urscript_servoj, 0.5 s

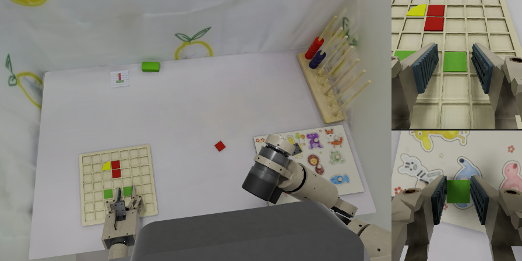R joints 144 -118 39 84 -2 -138 -54, 293 -245 52, 8 -29 -95, -96 -28 1, 25. L joints 82 91 -15 -105 56 88 -70, 266 219 23, 75 2 -66, 3 -100 0, 36. Camera 133 30 904, 32 -4 -95, -13 -99 0
servoj([2.5109, -2.0564, 0.6888, 1.4591, -0.0273, -2.4104, -0.9431]) # right
rq_move(172) # right
servoj([1.4352, 1.5813, -0.2548, -1.8337, 0.9794, 1.5284, -1.2235]) # left
rq_move(134) # left

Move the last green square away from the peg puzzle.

servoj([2.5199, -1.9763, 0.4346, 1.6066, 0.1519, -2.2864, -1.3343]) # right
rq_move(190) # right
rq_move(132) # left
